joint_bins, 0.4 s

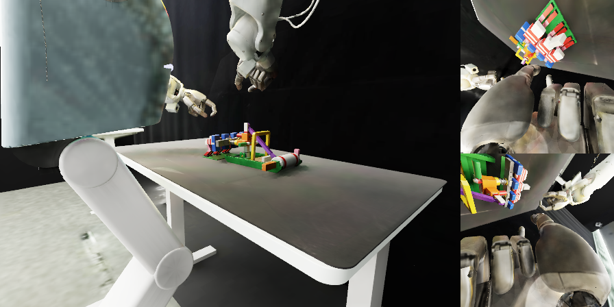R joints 143 -41 -71 123 -22 -31 -2, 425 -88 260, 8 73 -68, -96 24 15, 28, tips -37 -77 202, -33 -110 201, -18 -75 101, 2 -78 93, 20 -85 82. L joints 18 -57 62 106 -97 15 -7, 450 161 165, 7 -65 -75, 99 12 -1, 23, tips -45 84 195, -44 115 195, -21 77 100, 0 79 94, 18 86 83. Camera -139 -683 200, 63 75 -19, 77 -64 0

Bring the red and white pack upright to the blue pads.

done
